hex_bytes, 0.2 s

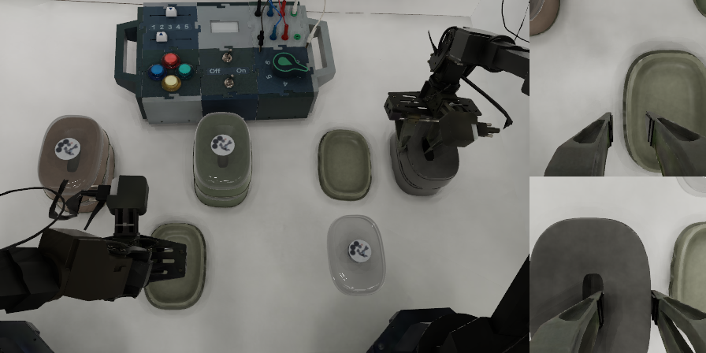R 324 706 373, -7 93 -35, -100 -9 -3, 38. L -130 709 169, -2 94 33, 100 1 2, 26. Camera 767, 8 92 40, 100 -8 0

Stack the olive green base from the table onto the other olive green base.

7DE7FA8438008008009867938318DD8008008009E2
